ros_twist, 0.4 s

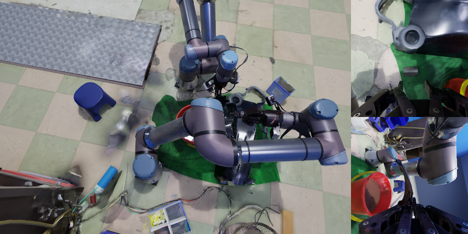R 318 16 380, -97 -17 -16, -19 15 97, 4. L 212 223 148, 1 -3 -100, 24 -97 3, 55. Camera 171 -354 1132, -13 33 -94, 93 35 0

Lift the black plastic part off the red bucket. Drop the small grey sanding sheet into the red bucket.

right_twist: {linear: {x: 0.127, y: -0.102, z: 0.051}, angular: {x: 0.02, y: -0.70, z: -0.62}}
right_gripper: {position: 0.000}
left_twist: {linear: {x: 0.012, y: 0.009, z: -0.224}, angular: {x: 0.06, y: 0.02, z: 0.14}}
left_gripper: {position: 0.088}
